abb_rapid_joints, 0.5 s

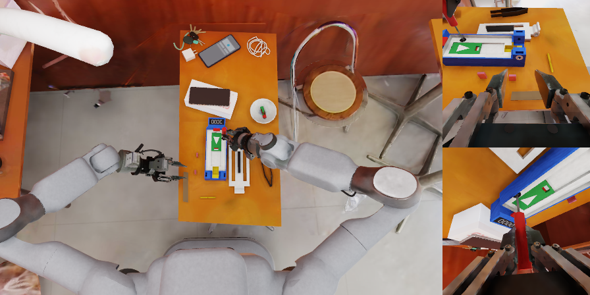R joints 43 40 -98 111 -84 19 -9, 511 -46 95, 43 51 -74, -77 64 0, 16. L joints -44 -29 108 -104 -60 -13 40, 369 104 90, -3 -81 -59, -100 3 0, 39. Camera 118 -30 1391, 25 0 -97, -1 -100 0
T_ROB_R: MoveAbsJ [42.9,40.1,-97.5,110.9,-84.2,18.7,-8.9], vmax, fine, tool0;
T_ROB_R: g_MoveTo 15.6;
T_ROB_L: MoveAbsJ [-44.3,-28.7,108.3,-104.3,-59.5,-12.9,40.4], vmax, fine, tool0;
T_ROB_L: g_MoveTo 39.3;

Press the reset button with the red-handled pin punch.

T_ROB_R: MoveAbsJ [41.9,40.6,-97.8,110.2,-84.8,17.8,-9.1], vmax, fine, tool0;
T_ROB_R: g_MoveTo 0.0;
T_ROB_L: g_MoveTo 40.5;
